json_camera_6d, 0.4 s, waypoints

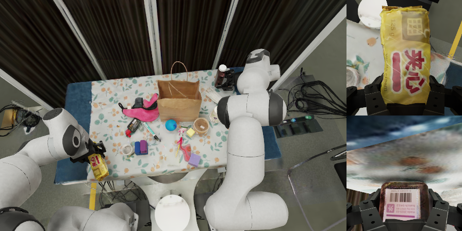R 277 -204 1191, -81 6 58, -21 90 -38, 58. L -362 204 924, 18 64 74, -89 43 -16, 49. Camera 1045, -2 -39 -92
{"right": {"position": [0.277, -0.204, 1.191], "rotation": [0.548, 0.428, 0.719, -0.206, 0.902, -0.379], "gripper": 0.058}, "left": {"position": [-0.362, 0.204, 0.924], "rotation": [0.426, 0.632, -0.647, -0.887, 0.432, -0.162], "gripper": 0.049}}

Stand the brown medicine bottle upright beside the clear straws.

{"right": {"position": [0.287, -0.206, 1.191], "rotation": [0.531, 0.440, 0.725, -0.231, 0.898, -0.375], "gripper": 0.085}, "left": {"position": [-0.362, 0.204, 0.924], "rotation": [0.426, 0.632, -0.647, -0.887, 0.431, -0.163], "gripper": 0.048}}
